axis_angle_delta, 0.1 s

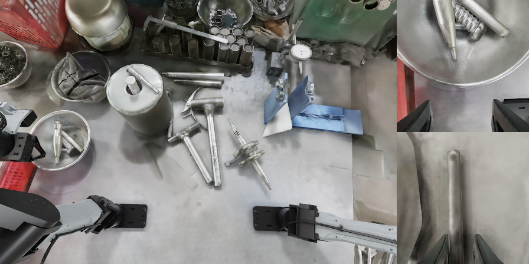R -139 -675 1, -48 -24 -85, -10 97 -21, 21. L 162 456 162, -1 -1 -100, -2 -100 1, 50. Camera 53 -2 730, 30 2 -95, 2 -100 -1

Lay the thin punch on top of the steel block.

right position: 0.1 -0.2 -0.1; rotation: 0.16 -0.11 0.98 1.4; gripper: 2.1
left position: 0.0 0.0 0.0; gripper: 5.0
